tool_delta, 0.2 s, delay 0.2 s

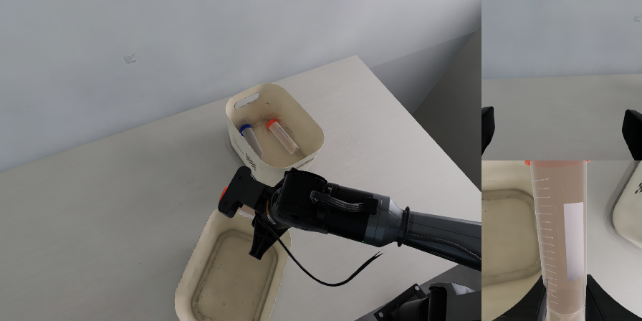R 53 559 206, -10 96 28, 47 -20 86, 28. L -250 489 -98, -46 10 89, 89 10 45, 99. Camera 754, 0 86 50, 100 0 0

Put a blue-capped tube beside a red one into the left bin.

R469419569492485494472 L500500500
